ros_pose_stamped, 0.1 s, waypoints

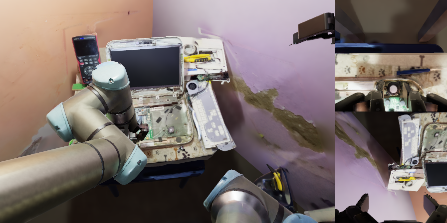R 377 -368 424, 47 4 -88, -1 100 4, 88. L 330 38 27, -19 -6 -98, 2 100 -7, 32. Camera 71 6 767, 44 -13 -89, -14 -99 8
right_pose: {position: {x: 0.3767, y: -0.3683, z: 0.4240}, orientation: {x: 0.002, y: 0.970, z: 0.020, w: 0.240}}
right_gripper: {position: 0.0876}
left_pose: {position: {x: 0.3299, y: 0.0378, z: 0.0266}, orientation: {x: -0.014, y: -0.995, z: 0.033, w: 0.093}}
left_gripper: {position: 0.0324}

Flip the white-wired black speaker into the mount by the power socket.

left_pose: {position: {x: 0.3298, y: 0.0380, z: 0.0343}, orientation: {x: -0.014, y: -0.995, z: 0.033, w: 0.093}}
left_gripper: {position: 0.0321}
